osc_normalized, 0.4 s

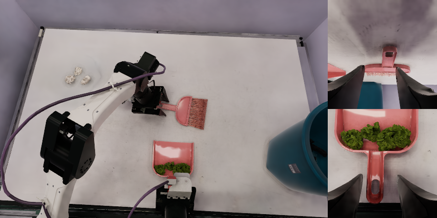R 126 -35 46, 73 0 -68, 0 -100 0, 54. L 413 12 29, -5 -29 -96, 99 -13 -1, 50. Camera 147 2 763, 34 1 -94, 4 -100 1

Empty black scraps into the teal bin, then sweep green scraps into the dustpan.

[-0.167, 0.090, 0.315, 0.056, 0.149, 0.131, -0.30, 0.012, 0.101, 0.339, -0.005, -0.122, -0.059, -0.20]
